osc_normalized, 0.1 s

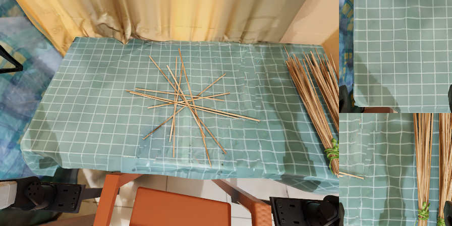R 284 -421 278, 42 4 -91, 3 -100 -3, 98. L 279 425 285, 43 -1 -90, -1 -100 0, 98. Camera 52 1 542, 43 5 -90, 6 -100 -3

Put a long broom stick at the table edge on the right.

[0.028, 0.159, -0.054, -0.004, -0.002, -0.013, -1.00, 0.032, -0.163, -0.044, -0.001, -0.008, -0.014, -1.00]
